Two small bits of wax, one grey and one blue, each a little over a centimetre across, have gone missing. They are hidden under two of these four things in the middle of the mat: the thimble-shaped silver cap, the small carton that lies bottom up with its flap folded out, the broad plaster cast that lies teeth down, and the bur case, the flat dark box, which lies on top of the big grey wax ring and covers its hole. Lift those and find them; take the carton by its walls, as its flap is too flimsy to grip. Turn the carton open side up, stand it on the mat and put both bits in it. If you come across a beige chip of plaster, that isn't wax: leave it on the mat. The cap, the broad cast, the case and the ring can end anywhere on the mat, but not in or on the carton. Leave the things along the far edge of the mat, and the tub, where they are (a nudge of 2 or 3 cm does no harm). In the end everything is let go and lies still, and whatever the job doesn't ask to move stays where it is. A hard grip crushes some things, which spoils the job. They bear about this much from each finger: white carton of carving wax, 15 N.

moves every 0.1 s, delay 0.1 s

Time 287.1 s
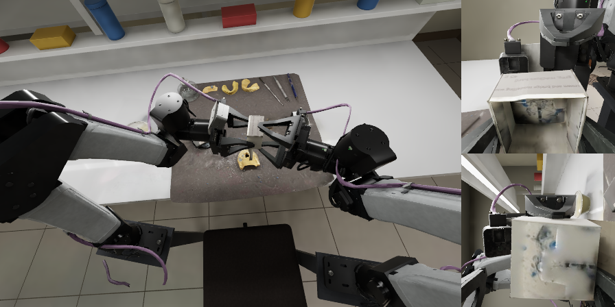C565 R513590302408499540499600501084 L509593306599500488488498401058

R520522500491497483500 L482506494500502509500
R516528501488496477500 L479510490500501515500
R515532504486497474500 L479514489499500520500
R512541502483497472474 L482522487497500525500
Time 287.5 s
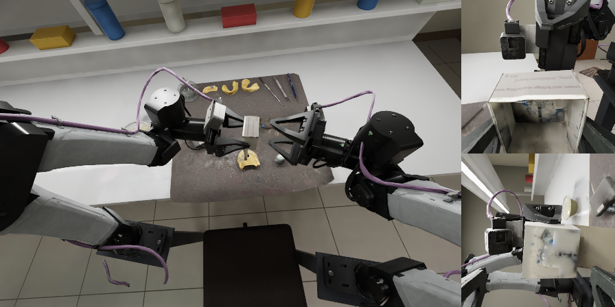C565 R518588303408510539512599503084 L506593306599509490490498401058

R513549499480498470474 L482527488496499528500
R515549497480499469487 L482528490496498529500
R517547497481499469500 L480528488496497530500
R518547496481499469500 L479527486496497530500
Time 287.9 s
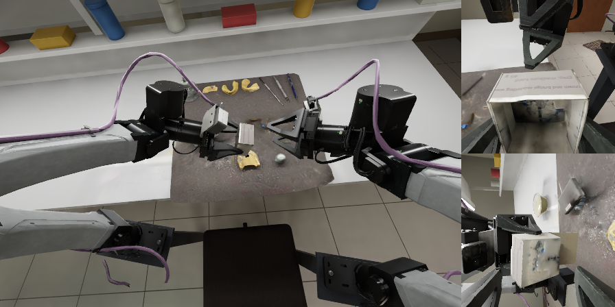C565 R520593306413534534536593498058 L501599304594533493495495400058

R519549494481499468500 L479523486496497529500
R519548492481499468500 L480520485497498528500
R518544490482499468500 L480518486497498528500
R519542491482499468500 L480516486498498528500
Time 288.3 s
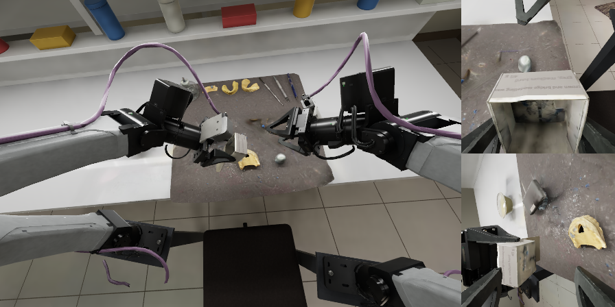C565 R522600308425559529559580491058 L496606302581559497502492400058

R520540490483499468500 L480514487498497528500
R522539490483499468500 L480513488498497527500
R523538490483499467500 L479514489498496527500
R524536490483499467500 L478515489497495527500
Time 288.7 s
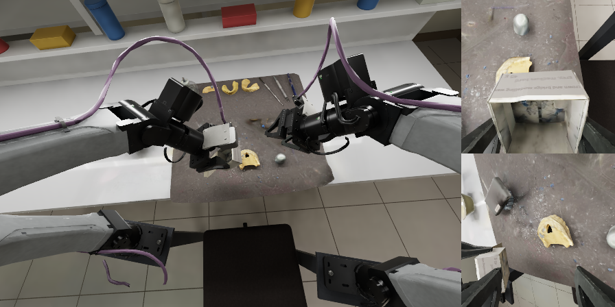C565 R524606309442578523578561488058 L491611299562579499507493400058

R525535489483499467500 L478517489496495528500
R526534488483500467500 L478518489496494529500
R527533487483500467500 L478517489496494529500
R528532487483500467500 L478516489496493528500
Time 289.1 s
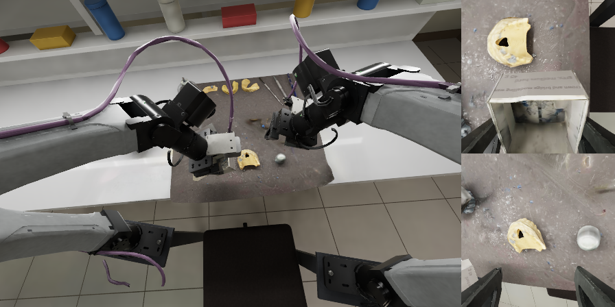C565 R526611311464592515591538486058 L486616296538592501512496401058

R529530487484500466500 L477515490496493528500
R528537486485500470500 L477520490496492527500
R527544484486501475500 L478525490497493526500
R525536483487502481500 L483533491497494518500
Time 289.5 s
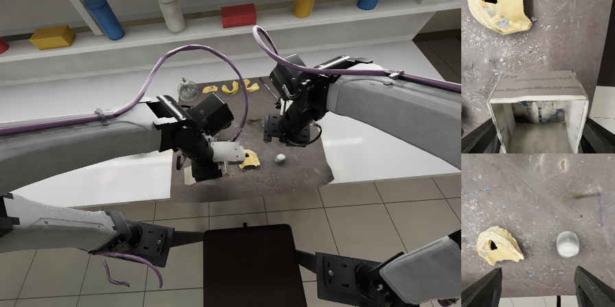C565 R528620312488599508598513487058 L481624294509600501518499402058

R523525484489502486500 L489537493497496511500
R520517484491502489500 L493532495498497505500
R518514484491502491500 L496527495498498503500
R517514483490502491500 L500521497
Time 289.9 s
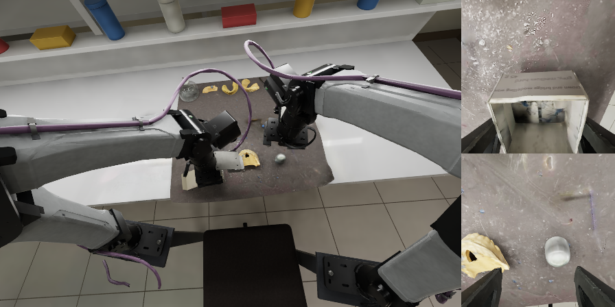C565 R530623312493599507599508487058 L478633293500600500520500402058

R516513483490502492500 L501518496
R516514483490502492500 L499514495497499501500
R516514483490502492500 L498510493497499501500
R516514483490502492500 L496509492496499502522
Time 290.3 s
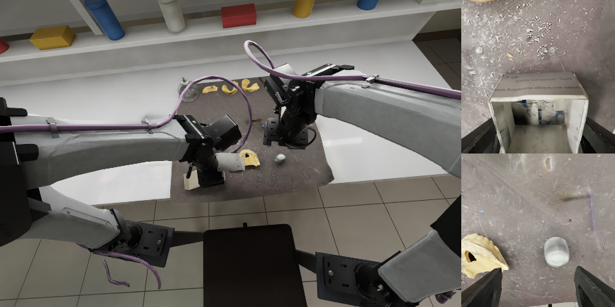C565 R530623312493599507599508487058 L479636294501600502520502402058

R516514483490502492500 L495509492496499502522
R516514483490502492500 L495507492496499503513
R515513484491502492500 L495506492496499503500
R513509486492502494500 L495505491495499503500
